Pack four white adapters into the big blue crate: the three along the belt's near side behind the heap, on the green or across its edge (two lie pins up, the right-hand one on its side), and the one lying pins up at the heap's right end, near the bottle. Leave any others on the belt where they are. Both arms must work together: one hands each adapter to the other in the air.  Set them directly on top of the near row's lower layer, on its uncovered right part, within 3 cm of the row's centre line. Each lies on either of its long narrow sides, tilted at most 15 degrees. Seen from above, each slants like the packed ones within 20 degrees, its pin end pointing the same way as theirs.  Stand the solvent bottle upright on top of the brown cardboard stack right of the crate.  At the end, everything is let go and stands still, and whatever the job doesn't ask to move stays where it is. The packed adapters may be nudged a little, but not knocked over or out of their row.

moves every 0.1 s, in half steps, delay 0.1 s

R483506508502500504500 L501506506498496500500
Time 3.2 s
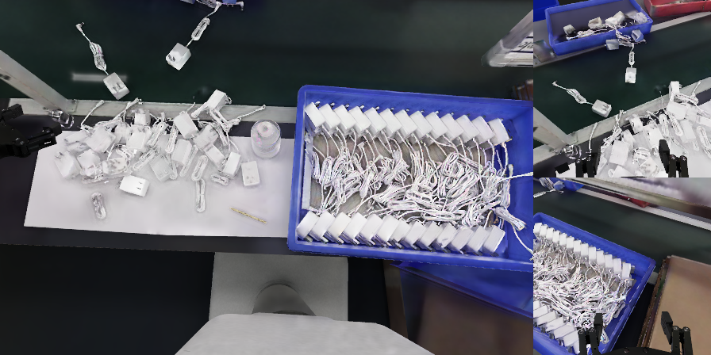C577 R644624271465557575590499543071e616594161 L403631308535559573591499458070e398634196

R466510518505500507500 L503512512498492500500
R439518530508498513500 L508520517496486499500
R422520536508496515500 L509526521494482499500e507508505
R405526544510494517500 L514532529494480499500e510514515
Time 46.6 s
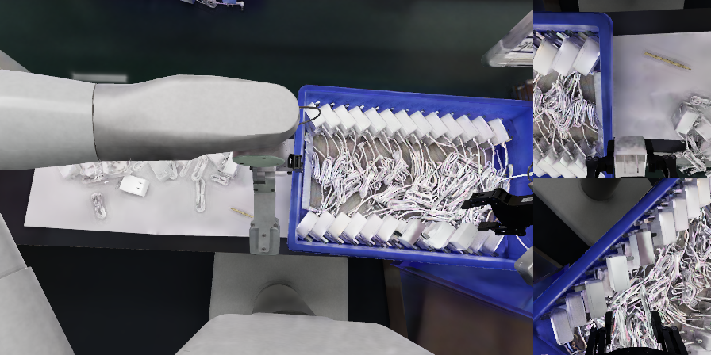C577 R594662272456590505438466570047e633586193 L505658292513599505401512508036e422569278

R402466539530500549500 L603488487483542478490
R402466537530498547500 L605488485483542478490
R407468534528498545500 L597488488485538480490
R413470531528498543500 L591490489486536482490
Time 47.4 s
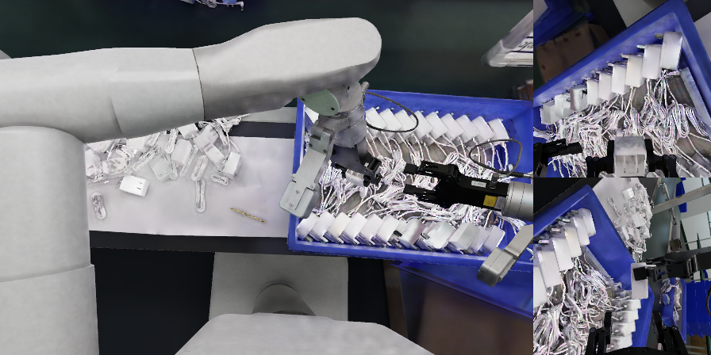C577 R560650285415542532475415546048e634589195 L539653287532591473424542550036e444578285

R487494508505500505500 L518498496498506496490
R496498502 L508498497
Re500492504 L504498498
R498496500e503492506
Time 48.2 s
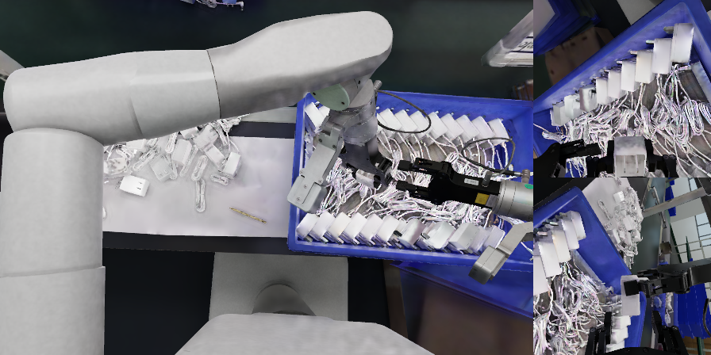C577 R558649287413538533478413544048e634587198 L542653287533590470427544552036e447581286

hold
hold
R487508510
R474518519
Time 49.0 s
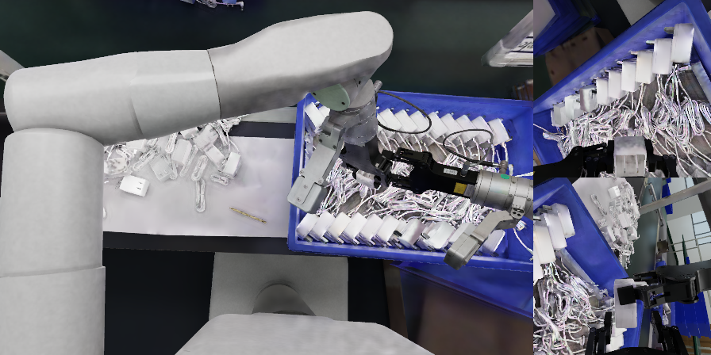C577 R551652292413537534480412543048e634572219 L543653286533590470427544552036e447581286

R494510499498498498460
R500504500500500498460
R502502502500500500464
R502500502500500500476
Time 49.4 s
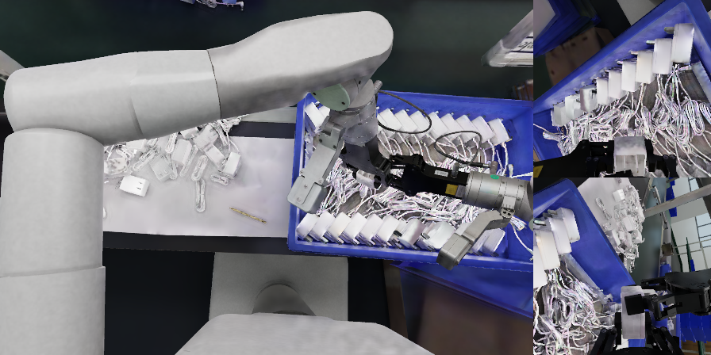C577 R549653291413538532478413544025e633571223 L543653286533590470427544552036e447581286

R502500502500500500476
R502500502500500500476
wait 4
L498500500500500500519
L498500500500500500519
L500500500500500500517
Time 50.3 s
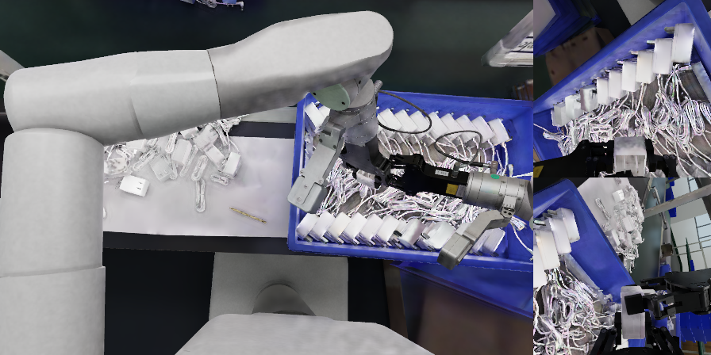C577 R549653292413538532478413544025e633571224 L543653286533590470427544552043e447581286

L500500502500500500505
hold
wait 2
L498496502
L496492502
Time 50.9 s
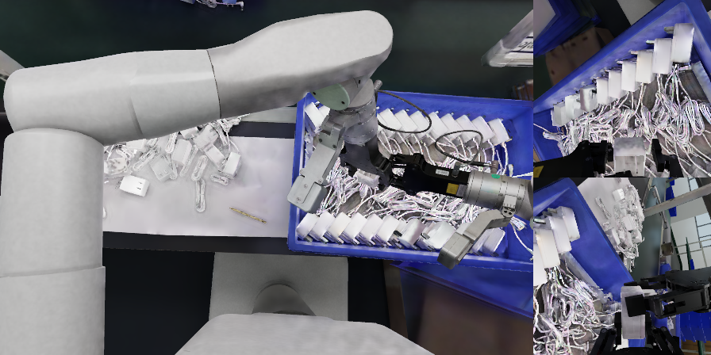C577 R549654292413538532478413544025e633571224 L543653286533590470427544552053e447581286

L493484507
L491480509
R519504492493498495490 L491474511
R538510485487494492490 L489470511
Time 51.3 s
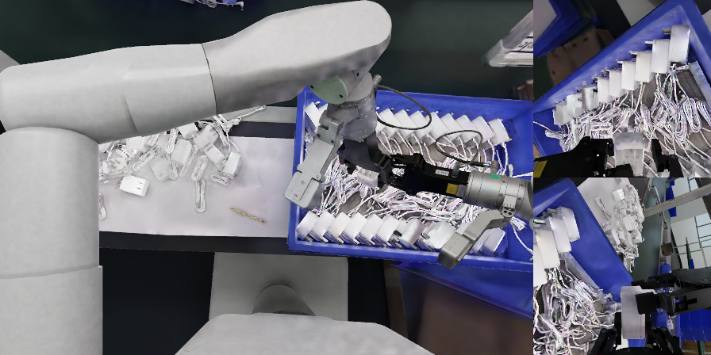C577 R550654290413540530476414546025e634571222 L541649287533589469427544552053e446579285

R566510484480494486490 L490468513
R584514479475492479490e508508453 L490470513
R602512477476492473490e507514445 L490470513e490488497
R614512476476494469490 L488470514
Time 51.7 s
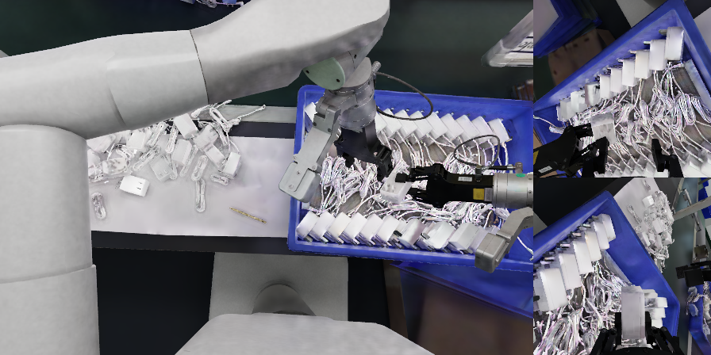C577 R563658283417554516463427558025e634570217 L539644289532590469427544552053e445576285

R616510479480498466490 L492470513
R622510479483498462490 L492470513
R626512472485500458490 L493476511
R627514470486500453490 L493480509
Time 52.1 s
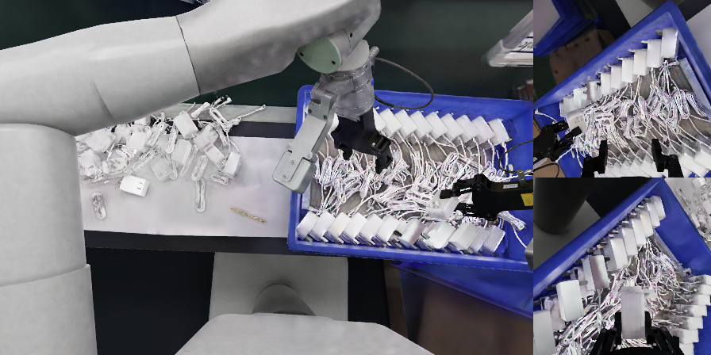C577 R586662276433574503446448567025e633563215 L537639291533589469427544552053e443573284

R619514469490502455490e487456490 L495486507
R611514472493502459490e491474479 L495490507
R586508481496502468490 L497496504
R573506485495502472490
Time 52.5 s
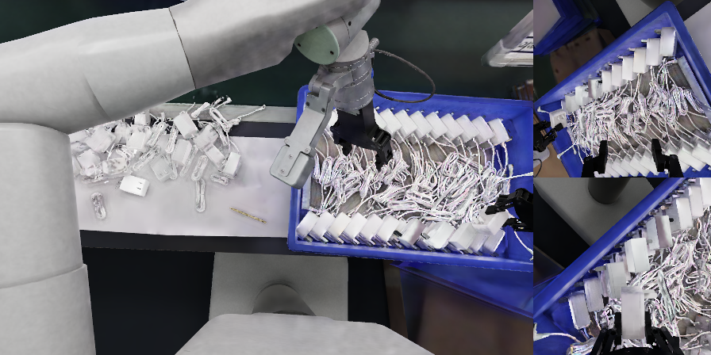C577 R609666270458591497435472571025e630553214 L537636292533589470427544552053e443571284

R555506485495502478490
R541504487496502484490e505510477 Le500488498
R519502492497500492490e509518477 Le500488498
R499498506
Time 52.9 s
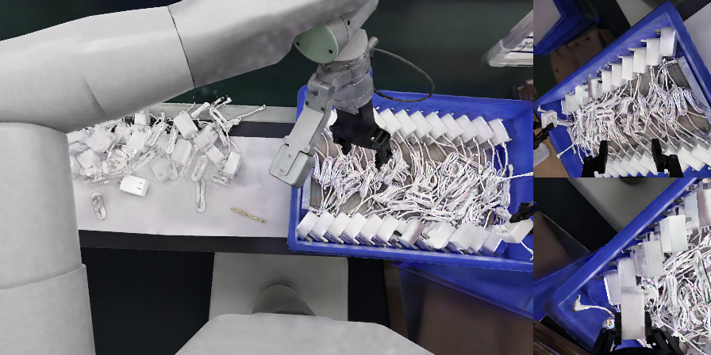C577 R619667266471596494432484572025e629551213 L536636292533589470427544552053e443571284

R500498504
hold
R497514494495496495490
R492528487491490489490
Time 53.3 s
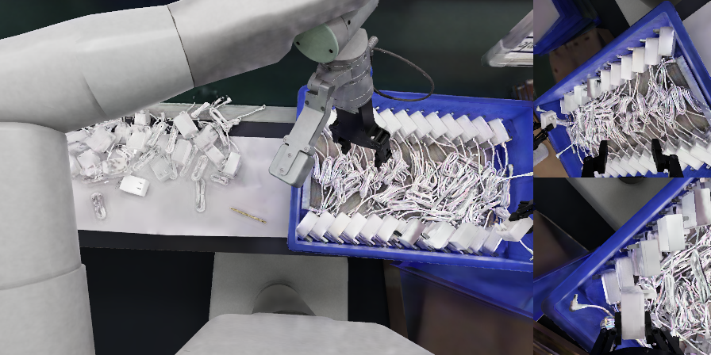C577 R619667267472596494432485572025e630554212 L536636292533590470427544552053e443570284

R483546478486486486490
R479558474482484482490e523578503
R481550480487490492490e522576495
R481540490
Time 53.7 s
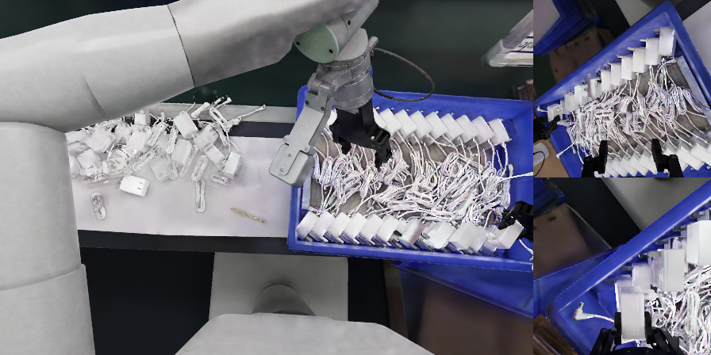C577 R618675264485597483424500565025e633562214 L536636292533590470427544552053e443570284

R495526495
R500516496
R502508498
R502504500
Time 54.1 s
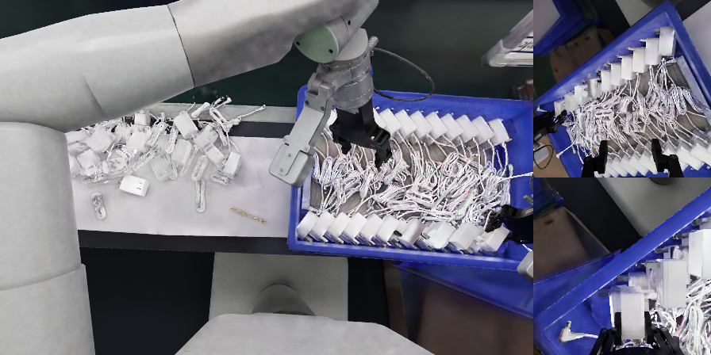C577 R616680263484597482424499565025e634569213 L536636292533590470427544552053e443570284

hold
hold
R504502498
R504500500
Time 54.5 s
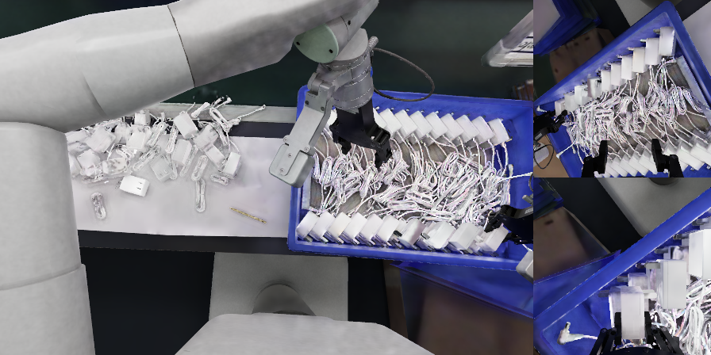C577 R616680263484597482424499565025e634569213 L536636292533590470427544552053e443570284

hold
hold
R502500500500498498514
R502500500500498498512
R498500500500500500510
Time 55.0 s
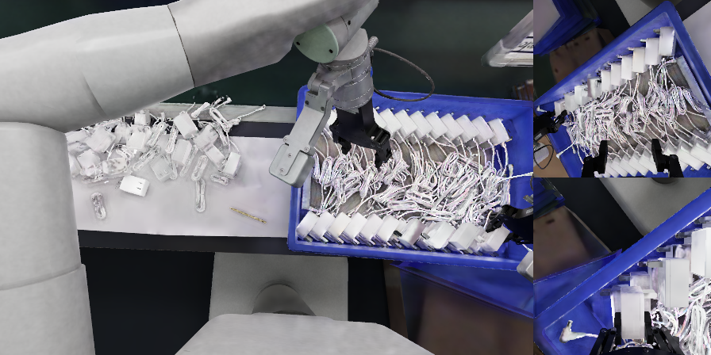C577 R616680263485597482424500565034e634569213 L536636292533590470427544552053e443570284

hold
hold
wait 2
R500488500502502504500
R500476500505504505500
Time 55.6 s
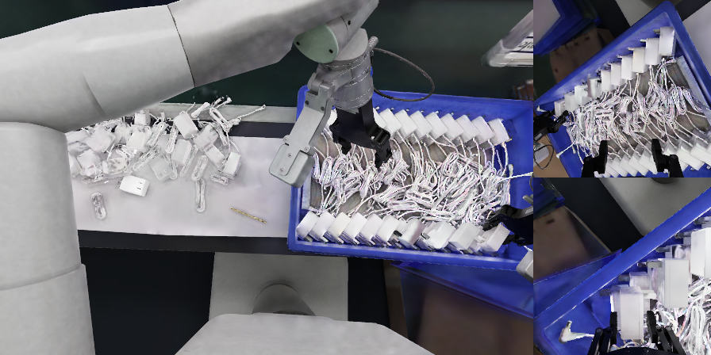C577 R615680262483597482424499566036e634566213 L536636292533590470427544552053e443570284

R503456510509506509500
R504444516513510510500
R508442519515512510510
R508446519513514510510
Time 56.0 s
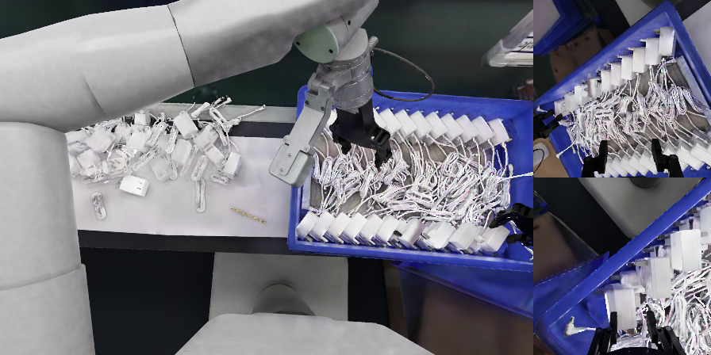C577 R615672264475596489429489569037e632558212 L536636292533590470427544552053e443570284

R508460517511512509510e493482473
R508470513509508505505e498496472
R501482512506504503500
R501492508
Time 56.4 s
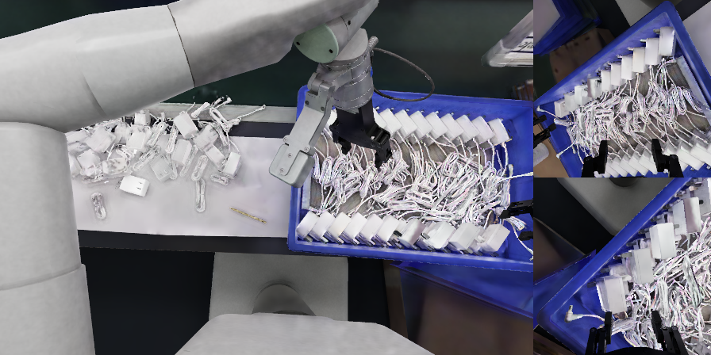C577 R616665267469595498435480573048e630553208 L536636292533590470427544552053e443570284

hold
hold
hold
hold
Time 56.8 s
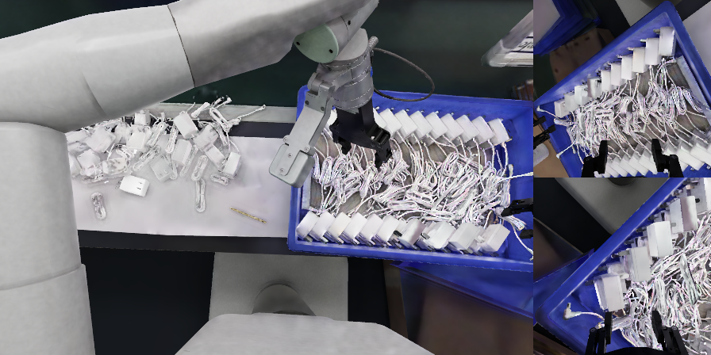C577 R616665267469595498435480573048e630553207 L536636292533590470427544552053e443570284

hold
hold
hold
hold
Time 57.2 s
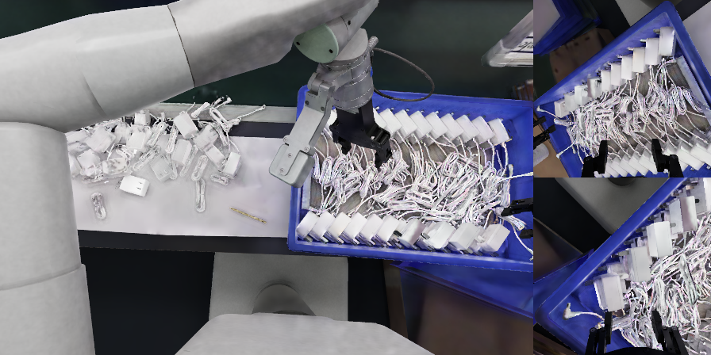C577 R616665267469595498435480573048e630553207 L536636292533590470427544552053e443570284

hold
hold
hold
hold
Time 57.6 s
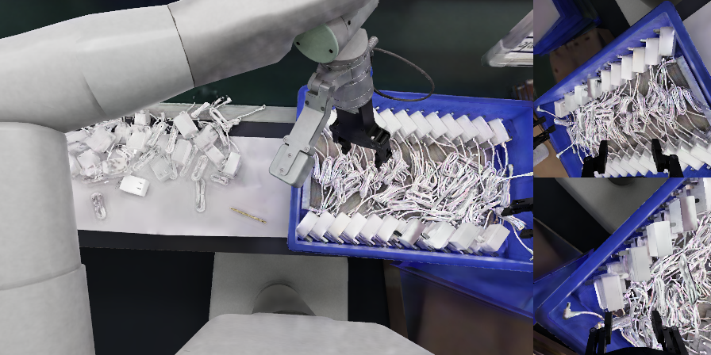C577 R616665267469595498435480573048e630553207 L536636292533590470427544552053e443570284

done
